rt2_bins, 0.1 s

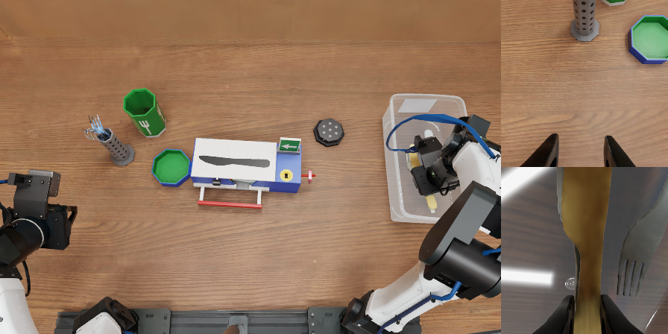R 310 -457 32, 2 -14 -99, 22 -97 14, 18. L 211 324 211, 56 -5 -83, -9 -100 0, 30. Camera 53 -32 861, 35 1 -94, -1 -100 -1

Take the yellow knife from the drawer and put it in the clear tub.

0 128 128 128 128 128 128 224 128 128 128 127 129 128 173
